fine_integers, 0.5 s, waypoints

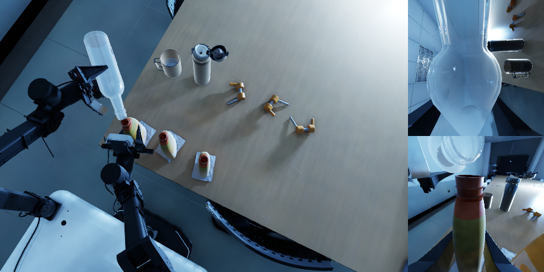R 393 133 143, 93 36 -10, 36 -93 -2, 38. L 496 243 266, 85 -53 3, 7 6 -100, 72. Camera 306 -190 973, 21 11 -97, 46 -89 0
39269,13349,14328,-21220,-3727,-19130,3781,49574,24331,26608,-7936,15985,-15611,7240

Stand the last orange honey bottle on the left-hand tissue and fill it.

39292,13388,14331,-21332,-3814,-19016,0,49541,24098,26705,-7730,16134,-15500,3109
